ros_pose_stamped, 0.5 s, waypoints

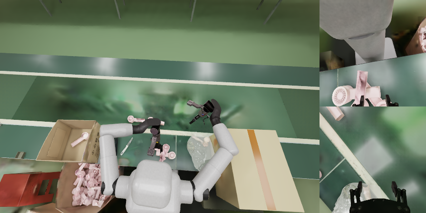R 505 -305 136, -7 28 -96, 73 -64 -24, 71. L 231 2 129, -50 -4 -87, 14 98 -13, 52. Camera 72 -28 1256, 44 2 -90, 5 -100 0
right_pose: {position: {x: 0.5047, y: -0.3052, z: 0.1355}, orientation: {x: -0.905, y: -0.400, z: -0.023, w: 0.143}}
right_gripper: {position: 0.0706}
left_pose: {position: {x: 0.2306, y: 0.0021, z: 0.1292}, orientation: {x: -0.086, y: -0.963, z: 0.043, w: 0.254}}
left_gripper: {position: 0.0522}

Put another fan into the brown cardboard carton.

right_pose: {position: {x: 0.5046, y: -0.3055, z: 0.1354}, orientation: {x: -0.905, y: -0.400, z: -0.023, w: 0.143}}
left_pose: {position: {x: 0.2105, y: -0.0416, z: 0.1137}, orientation: {x: -0.153, y: -0.951, z: 0.033, w: 0.265}}
